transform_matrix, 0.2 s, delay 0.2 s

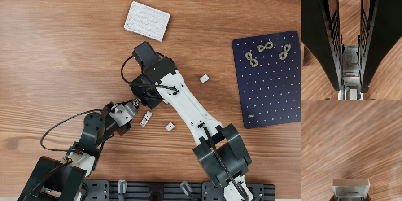R 296 61 24, -35 37 -86, -73 -68 1, 15. L 276 83 21, 56 -63 -54, -75 -66 -1, 15. Camera 294 17 894, 0 1 -100, 2 -100 -1
right matrix: 0.584 -0.732 -0.351 0.296 -0.632 -0.682 0.368 0.061 -0.509 0.007 -0.861 0.024; gripper: 0.015
left matrix: 0.352 -0.749 0.561 0.276 -0.405 -0.662 -0.630 0.083 0.844 -0.005 -0.537 0.021; gripper: 0.015

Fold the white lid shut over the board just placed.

right matrix: 0.584 -0.731 -0.353 0.297 -0.631 -0.682 0.369 0.060 -0.511 0.007 -0.860 0.023; gripper: 0.000
left matrix: 0.372 -0.742 0.558 0.271 -0.412 -0.671 -0.617 0.088 0.832 0.000 -0.555 0.016; gripper: 0.000
